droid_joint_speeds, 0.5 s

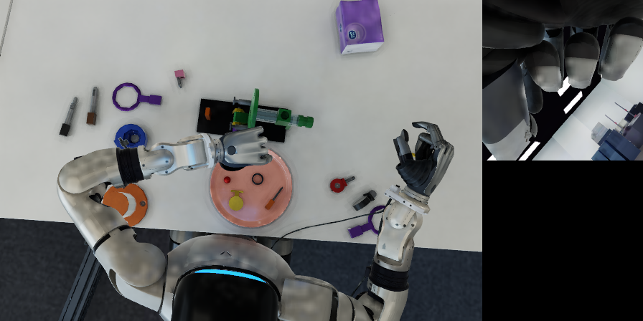R joints 17 -51 -22 -23 15 11 -15, 301 -277 271, 80 57 -20, -58 62 -53, 14, tips -10 -84 122, -12 -110 122, -1 -82 78, 13 -84 74, 29 -88 66. L joints -58 57 -71 -25 31 -2 -14, 239 -23 132, -10 -26 -96, 24 -94 23, 26, tips 21 71 133, 19 109 132, 20 80 83, 32 82 74, 44 86 63. Camera 132 -11 899, 12 2 -99, 13 -99 0

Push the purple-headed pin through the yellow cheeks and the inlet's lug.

[0.00, 0.00, 0.00, 0.00, 0.00, 0.00, 0.00, 0.80, 0.000, 0.000, 0.000, 0.000, 0.000, 0.000, 0.000, 0.000, 0.000, 0.000, 0.000, 0.000, 0.000, 0.000, 0.000, -0.45, -0.17, -0.06, 0.46, 0.25, -0.47, -0.04, 0.77, 0.000, 0.002, -0.001, 0.000, -0.002, -0.001, 0.000, 0.000, 0.000, 0.000, 0.000, 0.000, 0.000, 0.000, 0.000]
